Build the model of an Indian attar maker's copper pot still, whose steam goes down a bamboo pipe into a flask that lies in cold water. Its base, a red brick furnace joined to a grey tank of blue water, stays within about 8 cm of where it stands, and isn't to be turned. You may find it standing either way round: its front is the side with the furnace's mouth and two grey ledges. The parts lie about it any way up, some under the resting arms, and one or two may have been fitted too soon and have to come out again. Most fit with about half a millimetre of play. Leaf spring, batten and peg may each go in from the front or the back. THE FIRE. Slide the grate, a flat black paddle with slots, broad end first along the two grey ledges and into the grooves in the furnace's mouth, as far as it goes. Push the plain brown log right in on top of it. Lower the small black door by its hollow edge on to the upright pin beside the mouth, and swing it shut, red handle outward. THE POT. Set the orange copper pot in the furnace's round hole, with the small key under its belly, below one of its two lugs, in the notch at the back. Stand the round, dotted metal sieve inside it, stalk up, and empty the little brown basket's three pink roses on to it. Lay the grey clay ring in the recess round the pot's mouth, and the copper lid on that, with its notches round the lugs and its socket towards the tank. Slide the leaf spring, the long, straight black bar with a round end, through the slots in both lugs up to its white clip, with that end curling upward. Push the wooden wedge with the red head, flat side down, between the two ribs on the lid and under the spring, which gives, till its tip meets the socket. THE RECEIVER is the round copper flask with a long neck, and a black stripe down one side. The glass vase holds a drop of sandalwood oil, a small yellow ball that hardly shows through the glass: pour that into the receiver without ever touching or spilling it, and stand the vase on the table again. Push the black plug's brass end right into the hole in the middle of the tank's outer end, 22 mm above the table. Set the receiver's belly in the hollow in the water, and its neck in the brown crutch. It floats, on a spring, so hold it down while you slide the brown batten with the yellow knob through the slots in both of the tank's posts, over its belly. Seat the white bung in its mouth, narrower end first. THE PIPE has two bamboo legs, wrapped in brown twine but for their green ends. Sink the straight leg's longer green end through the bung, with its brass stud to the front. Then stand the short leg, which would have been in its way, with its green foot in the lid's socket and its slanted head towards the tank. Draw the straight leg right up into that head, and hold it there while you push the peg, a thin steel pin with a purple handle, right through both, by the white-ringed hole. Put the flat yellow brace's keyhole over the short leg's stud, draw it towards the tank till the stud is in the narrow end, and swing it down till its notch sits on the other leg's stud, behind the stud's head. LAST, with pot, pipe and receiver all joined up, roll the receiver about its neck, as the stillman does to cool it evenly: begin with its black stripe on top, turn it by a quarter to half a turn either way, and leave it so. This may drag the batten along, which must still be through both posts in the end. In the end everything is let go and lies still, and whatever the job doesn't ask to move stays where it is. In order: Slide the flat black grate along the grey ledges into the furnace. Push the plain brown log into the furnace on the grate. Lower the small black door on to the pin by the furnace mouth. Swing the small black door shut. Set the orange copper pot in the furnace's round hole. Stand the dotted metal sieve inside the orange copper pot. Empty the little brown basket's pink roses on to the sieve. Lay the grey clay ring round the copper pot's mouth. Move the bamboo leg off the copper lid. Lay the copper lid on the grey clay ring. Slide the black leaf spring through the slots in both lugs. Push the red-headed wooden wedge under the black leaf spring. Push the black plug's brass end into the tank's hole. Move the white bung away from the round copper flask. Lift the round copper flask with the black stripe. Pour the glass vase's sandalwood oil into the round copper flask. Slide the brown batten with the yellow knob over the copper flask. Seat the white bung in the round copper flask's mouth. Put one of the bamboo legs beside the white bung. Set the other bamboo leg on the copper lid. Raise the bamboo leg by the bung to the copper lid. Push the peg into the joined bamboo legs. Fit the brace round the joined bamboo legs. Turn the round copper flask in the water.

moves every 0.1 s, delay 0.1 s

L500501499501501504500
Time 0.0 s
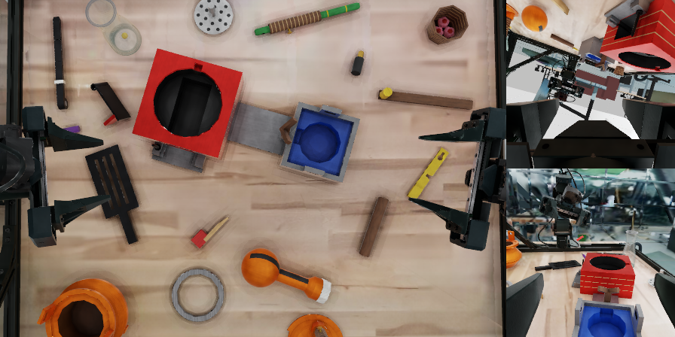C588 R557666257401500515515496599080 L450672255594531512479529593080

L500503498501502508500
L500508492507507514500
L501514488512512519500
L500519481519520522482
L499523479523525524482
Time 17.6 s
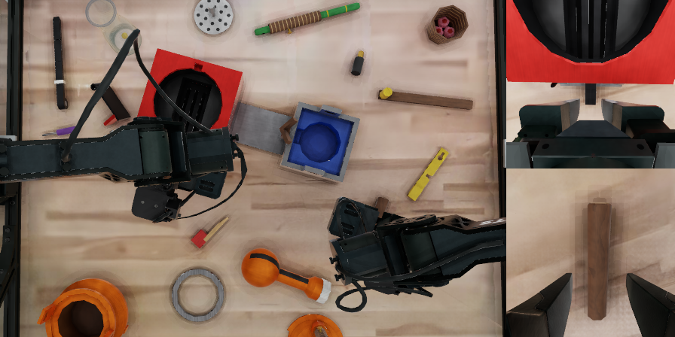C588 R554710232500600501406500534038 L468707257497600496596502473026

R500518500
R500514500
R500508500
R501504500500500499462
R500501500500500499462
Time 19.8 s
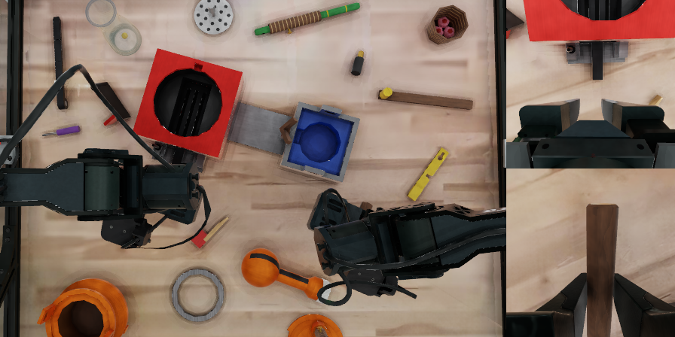C588 R540698231486598488409492541018 L463700249509600502595492470026

R446457506486506518490 L533455484505483481507
R448455508487506519490 L535450483503480479507
R453455512489505518490 L533446481500478477509
R458457513490504517490 L529445480497478477505
R467464511493502514490 L523443479494480476500
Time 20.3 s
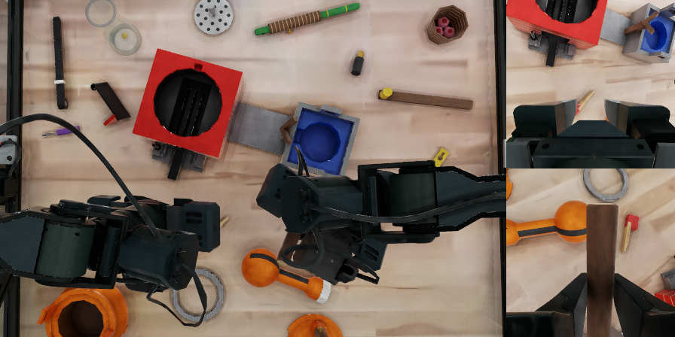C588 R515676234455584470419476553018 L478677240539591516592461499035

R473471510495502512490 L519443478492480476500
R479483505496501509490 L516451479491483479500
R482492503497500506490 L514459481490486482500
R488499501499500503490 L514477487493490487500
R494502499 L516490489494492491500
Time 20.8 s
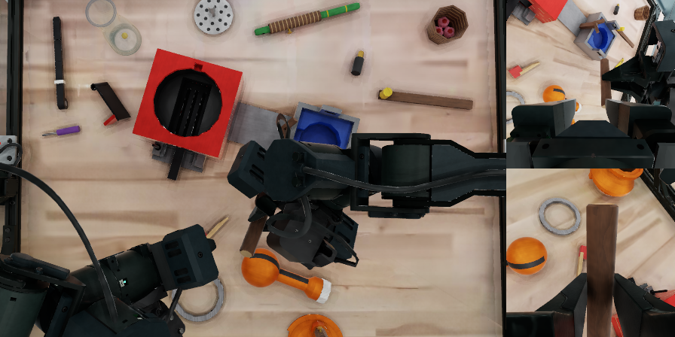C588 R503666238441573465425467557018 L488653230564574522568433530037

R497502499 L514502495497496494500
L511506498498500495500
L507507499499501497500
L504504499
L502501500
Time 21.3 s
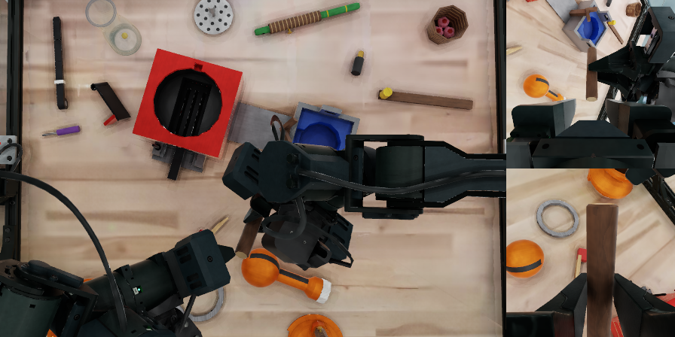C588 R502667237441573465425467557018 L493654228569569521560428535037

hold
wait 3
L504505500499500499500
L509508500
L512511502
L513512503500501500500
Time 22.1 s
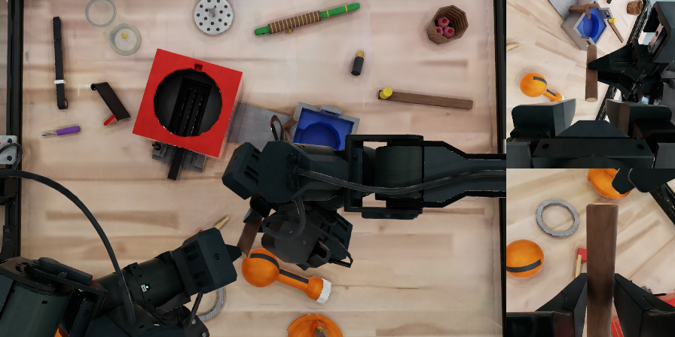C588 R501667237441573465425467557018 L496656228570568521559428536037

L509510502
L505507502
L503503501500499500463
L501501500500500500463
L500501500500500500475
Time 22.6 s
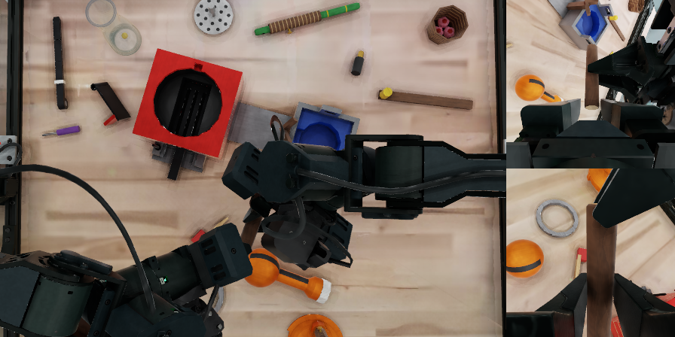C588 R501667237441573465425467557018 L499659229570568520560428536021

L500501501500500500483
L500500500500500500483
L499501499501500500483
hold
hold
hold
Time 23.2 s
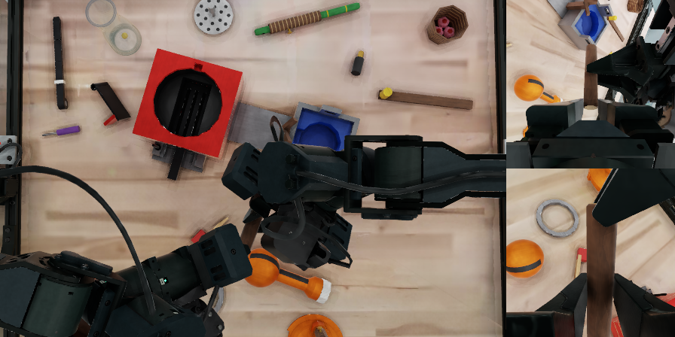C588 R501667237441573465425467557018 L499660229571568520559428535017

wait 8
R500500500500499500514
R501500501500500500511
R501500500500500500509
hold
hold
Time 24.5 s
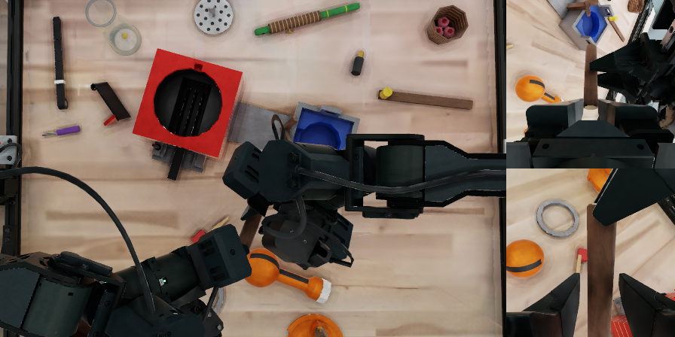C588 R502667237441573465425467557028 L499660229571568521559428535017

hold
R502497501
R505495503
R510490506
R513485507
R512487506
R509490505
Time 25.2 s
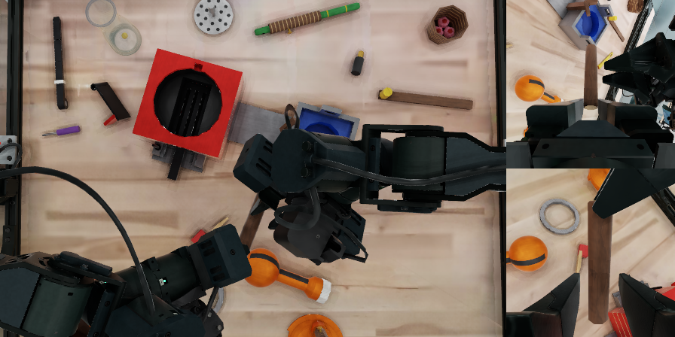C588 R505663240441573465425467558028 L499660229571568521559428535017

R505494503
R503495502
R501498501
hold
hold
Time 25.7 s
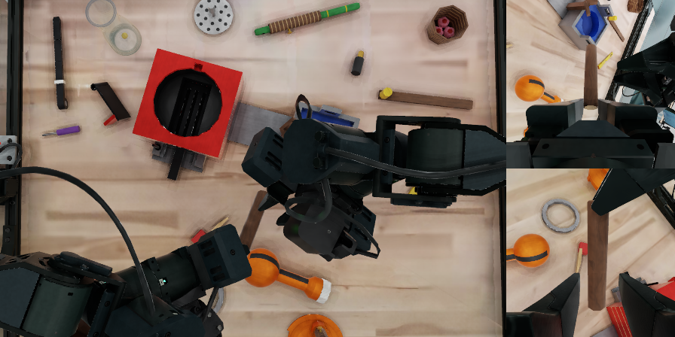C588 R507660241441573465425467558028 L499660229571568521559428535017

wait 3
R505496502 L498505501501500504490
R509492503500502499500 L495509500503501507490
R522495507501507497500 L488521501508501515490
R534500509502511496500 L482530501513502521490
R550509512502517495500 L472539502519503530490
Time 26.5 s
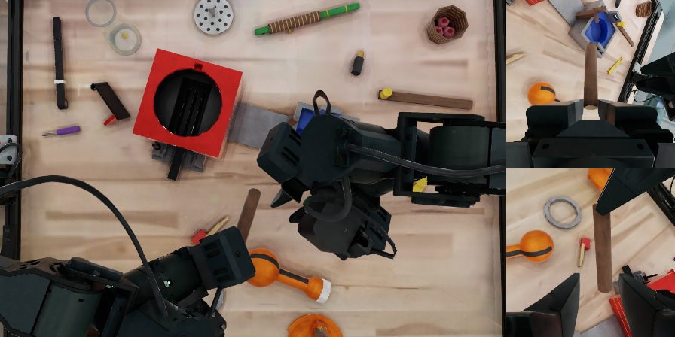C588 R513658243441574469428468561028 L496665229561576525569434530017

R558515515503520495500 L465545503522505535490
R559518515503520495500 L461546505525507537490
R556517514503518496500 L460546505526508538490
R546514512502515497500 L461544505526509535490
R537512510502512498500 L460544507525510533490
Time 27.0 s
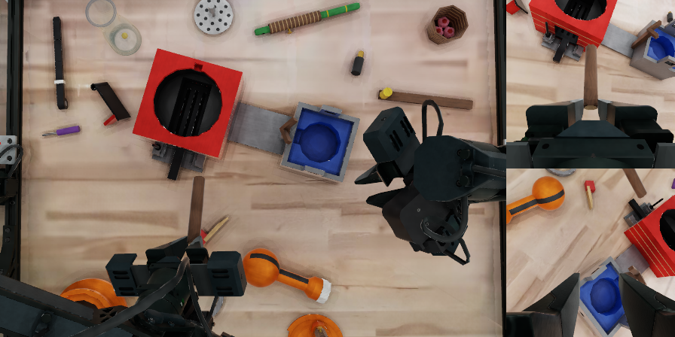C588 R541663250440579491447469579028 L478686231514584553598481504017

R526509507501508499500 L466542511521508527490
R520507505501506500500 L471539515518505522490
R512505504501504500500 L483531518513506507490
R507503502 L491526519510509496490
R503501501 L496518515504511490490
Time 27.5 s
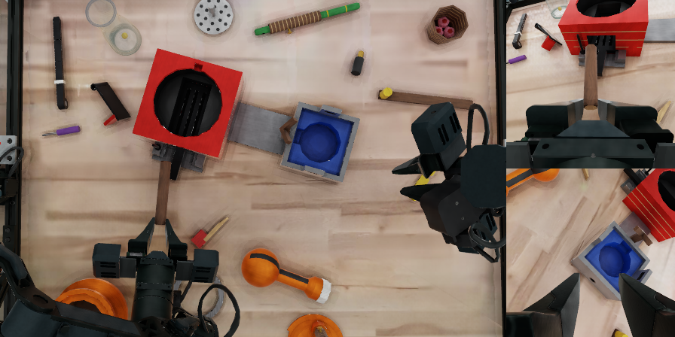C588 R552667253440580500456467584028 L464705237497565576598515491017

L497513510500511489490
L497508505499510492490
L499505501498508494490
L500503500498505497490
L500502500498504498490
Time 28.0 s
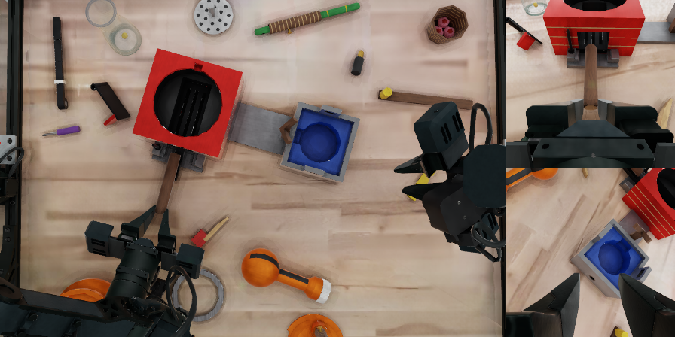C588 R552667253440580500457467584028 L463710240519564574597500475017

hold
hold
hold
hold
hold
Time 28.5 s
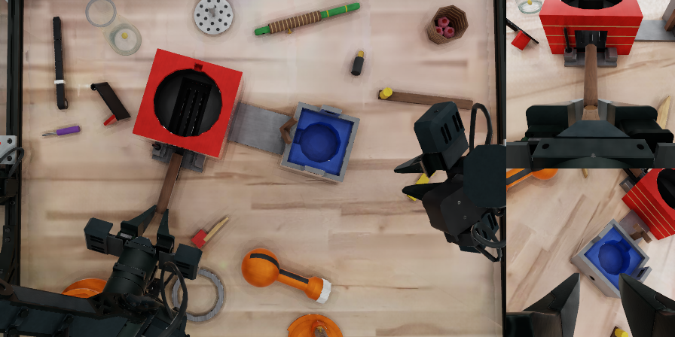C588 R552667253440580500457467584028 L463710240522565573596499472017

hold
L500499500501499499490
L501499501503498499490
L502499505
L503499508
L505501517
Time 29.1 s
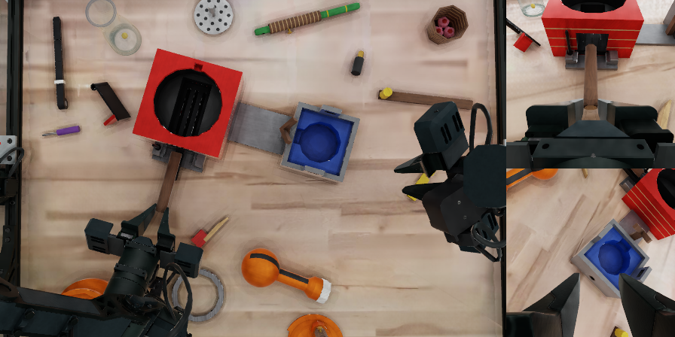C588 R552667253440580500457467584028 L464710242521563575597499474017

L507501524
L509500533
L511500536
L511501536
L510501533
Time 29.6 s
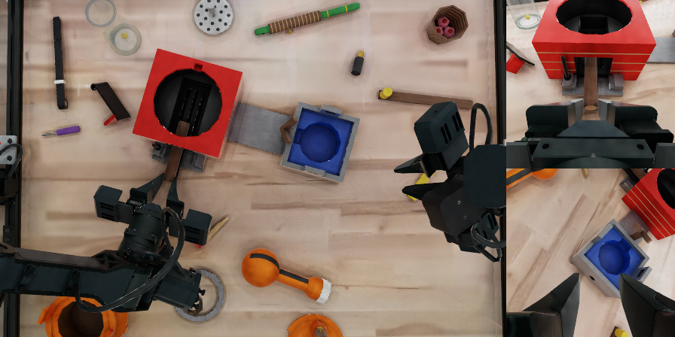C588 R552667253440580500457467584028 L467710256520563575597499474017

L508500526
L506500520501500499490
L503501511
L501501505
L500501502
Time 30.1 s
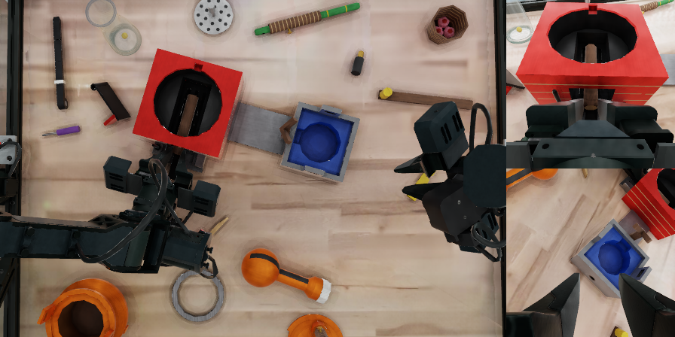C588 R552667253440580500457467584028 L470710266522562575596498473017

hold
hold
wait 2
L500501500500500501514
L500501500500500501510
L500501500500500500508
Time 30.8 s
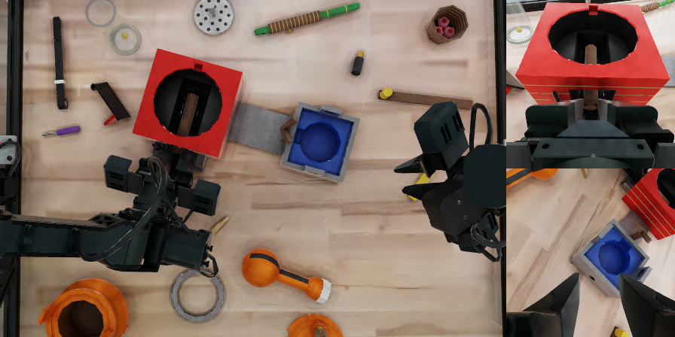C588 R552667253440580500457467584028 L470711266521562575597499474026

hold
hold
hold
L499496496
L498494493
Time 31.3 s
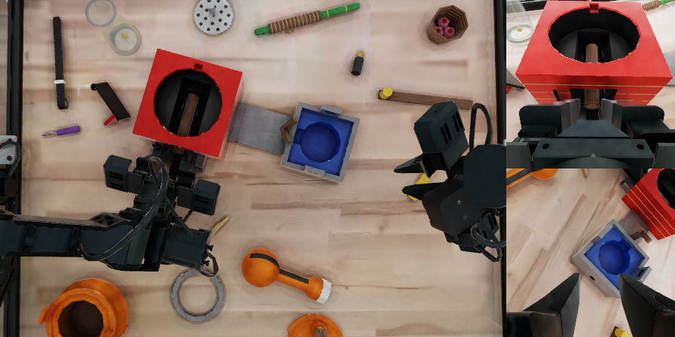C588 R552667253440580500457467584028 L470711266521562575596499474026

L498492490
L497491490
L498494492
L499496495
L500499498
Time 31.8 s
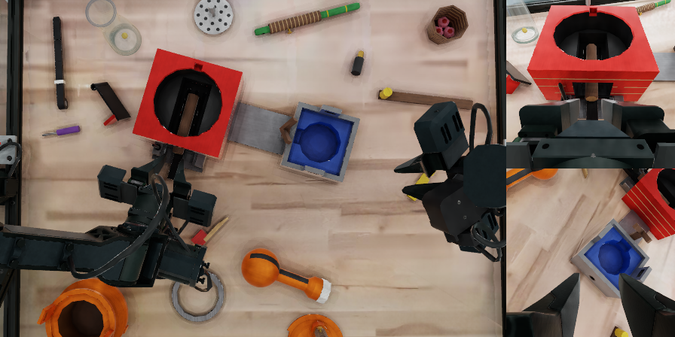C588 R552667253440580500457467584028 L469707262521562575596499474026

hold
hold
hold
hold
L500503500500500500484
L499506499500501501484
